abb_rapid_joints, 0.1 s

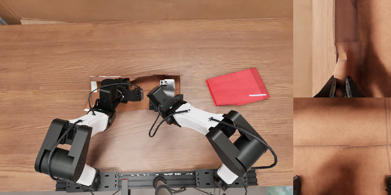R joints 40 105 51 -12 22 38, 336 -49 22, 56 -2 -83, -2 -100 1, 90. L joints -17 98 33 33 5 81, 401 114 75, 78 -33 -53, -56 -2 -83, 12. Camera 35 36 906, 33 0 -94, -2 -100 0
T_ROB_R: MoveAbsJ [40.5,104.9,51.3,-12.5,22.1,38.1], vmax, fine, tool0;
T_ROB_R: g_MoveTo 89.6;
T_ROB_L: MoveAbsJ [-16.7,97.7,33.0,33.1,5.4,80.7], vmax, fine, tool0;
T_ROB_L: g_MoveTo 11.9;

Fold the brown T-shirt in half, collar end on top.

T_ROB_R: MoveAbsJ [40.1,106.0,50.6,-12.8,21.5,37.9], vmax, fine, tool0;
T_ROB_R: g_MoveTo 89.7;
T_ROB_L: MoveAbsJ [-17.2,95.6,31.3,28.6,5.4,80.4], vmax, fine, tool0;
T_ROB_L: g_MoveTo 0.0;
